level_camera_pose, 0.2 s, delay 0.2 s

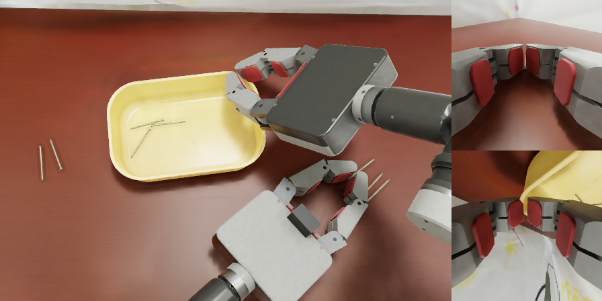R 41 712 323, -54 71 44, -63 0 -78, 9. L 238 751 174, 73 27 63, 65 0 -76, 10. Camera 769, 3 96 27, 100 -3 0
R510678331446571544437500422009 L560688293573527563565500424010

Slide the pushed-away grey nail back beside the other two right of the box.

L559687293573527563566500424010
